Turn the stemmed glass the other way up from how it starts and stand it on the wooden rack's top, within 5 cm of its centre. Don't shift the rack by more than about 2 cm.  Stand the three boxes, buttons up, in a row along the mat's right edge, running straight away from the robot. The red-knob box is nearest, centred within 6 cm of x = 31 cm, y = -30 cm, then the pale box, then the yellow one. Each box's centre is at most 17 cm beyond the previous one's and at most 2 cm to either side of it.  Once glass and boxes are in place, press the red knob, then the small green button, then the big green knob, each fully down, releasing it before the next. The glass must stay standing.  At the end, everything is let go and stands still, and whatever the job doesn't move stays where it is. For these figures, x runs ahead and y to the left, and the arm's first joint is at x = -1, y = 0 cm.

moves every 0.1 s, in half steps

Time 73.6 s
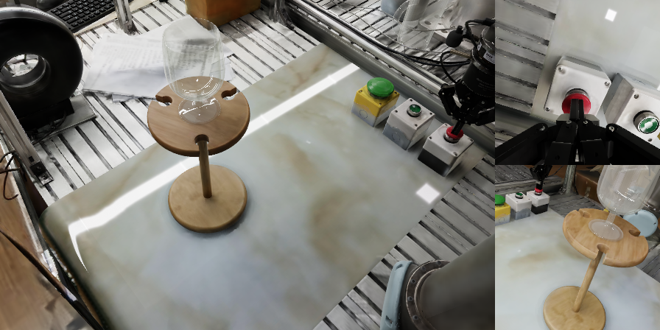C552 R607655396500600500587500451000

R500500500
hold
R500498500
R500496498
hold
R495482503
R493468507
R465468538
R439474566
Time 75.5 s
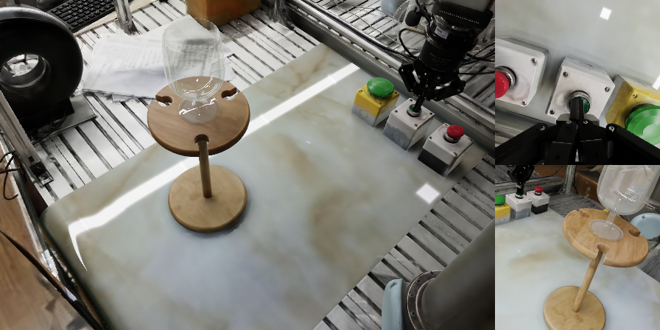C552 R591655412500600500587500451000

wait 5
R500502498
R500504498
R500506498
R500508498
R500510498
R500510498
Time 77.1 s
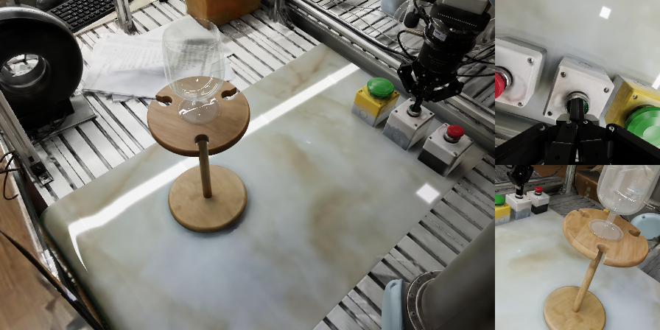C552 R591656413500600500587500451000

R500510498
R500512498
R500512498
R500512498
R500512498
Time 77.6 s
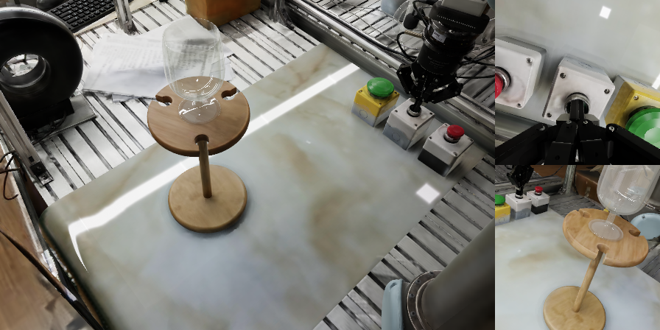C552 R591657413500600500587500451000

R500500500
hold
R500498498
R500496498
hold
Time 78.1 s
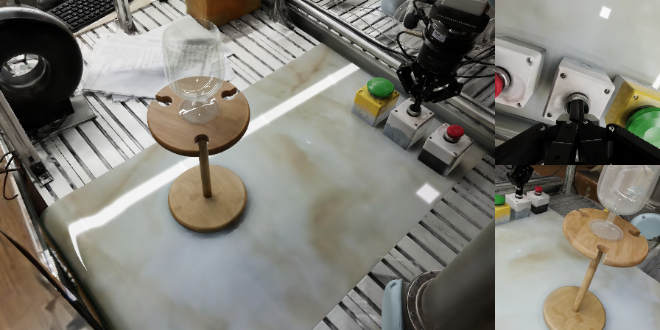C552 R591657413500600500587500451000

hold
hold
R495486503
R493470507
R465464538
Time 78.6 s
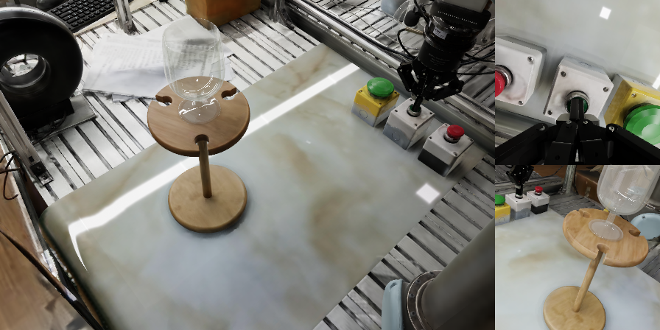C552 R591655413500600500587500451000

R439462568
R416472593
R401484608
R417504589
R437522568
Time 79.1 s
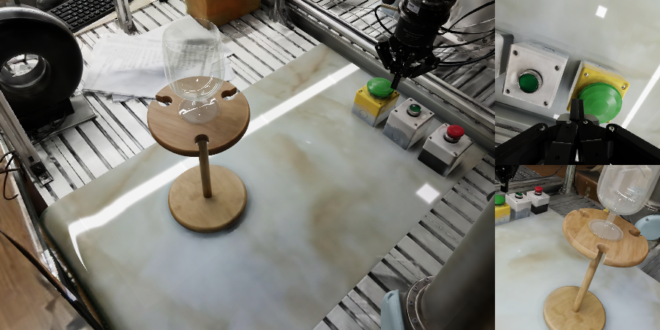C552 R580652426500600500587500451000

R460522542
R477518524
R488512512
R493506507
R495504503
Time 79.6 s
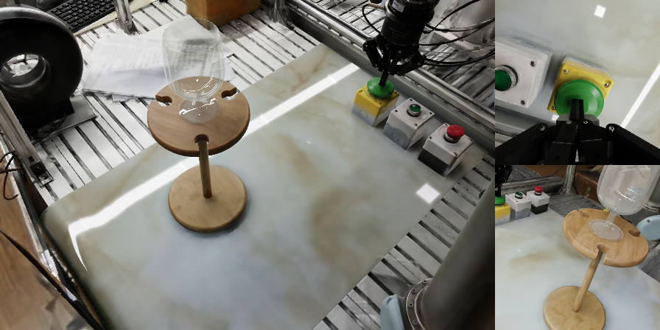C552 R576654429500600500587500451000

hold
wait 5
R502502498
R502504498
R502506498
R502506500
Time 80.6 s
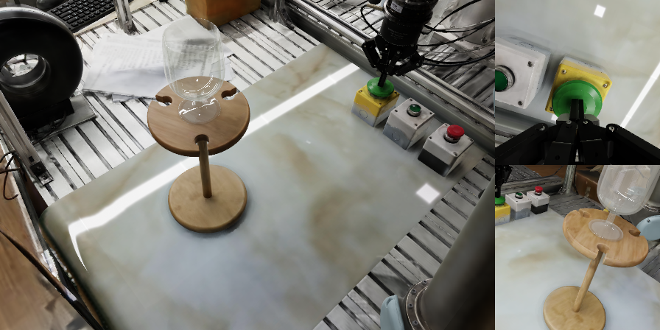C552 R576655430500600500587500451000

R502508500
R502506500
R502508500
R502508500
R502508500
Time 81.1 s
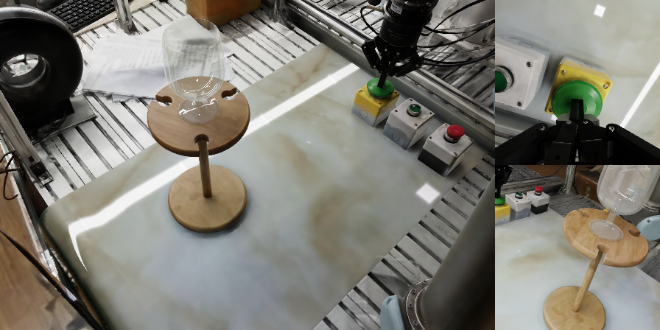C552 R576655430500600500587500451000

R502510500
R502510500
R502510500
R502510500
R502510500
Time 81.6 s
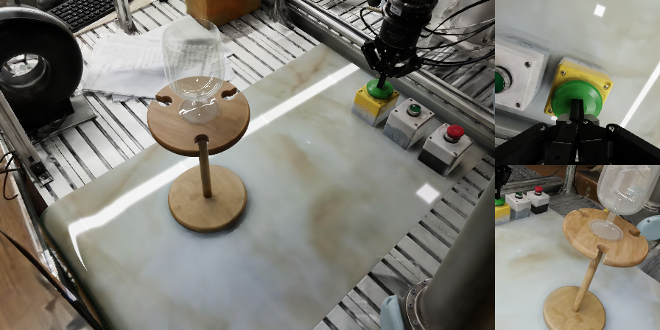C552 R576656430500600500587500451000

R500500500
hold
R500498500
R500496498
hold
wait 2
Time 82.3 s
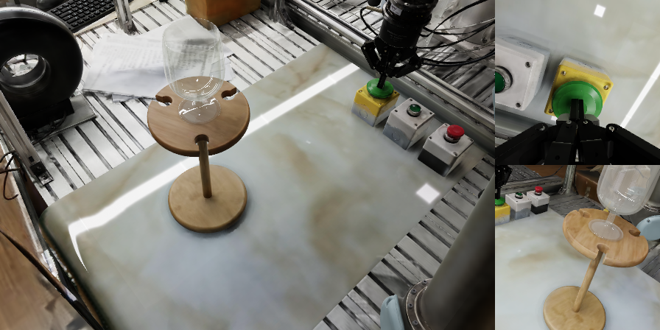C552 R576656430500600500587500451000

R500476500
R500454500
R500412500500500500540
R500376500502500500540
R500372502502500500540
